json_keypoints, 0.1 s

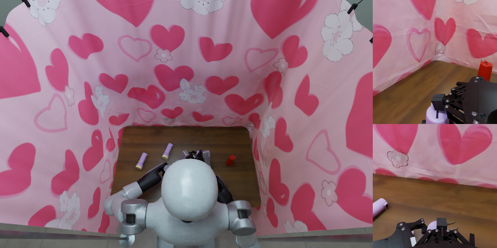R 427 -87 132, 92 20 -33, 21 -98 -1, 0. L 424 -75 81, 56 -79 -26, -82 -58 0, 37. Camera -90 7 1364, 51 0 -86, 1 -100 0
{"right": {"points": [316.6, -111.0, 171.2, 425.1, -76.8, 131.7, 429.3, -96.3, 131.5]}, "left": {"points": [356.8, 19.5, 112.8, 400.4, -91.4, 81.3, 446.8, -58.6, 81.3]}}

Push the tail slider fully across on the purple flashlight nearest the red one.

{"right": {"points": [310.8, -113.8, 183.9, 419.7, -81.3, 144.0, 423.7, -100.9, 144.0]}, "left": {"points": [356.7, 19.4, 112.8, 404.5, -88.5, 81.3, 442.4, -61.8, 81.3]}}
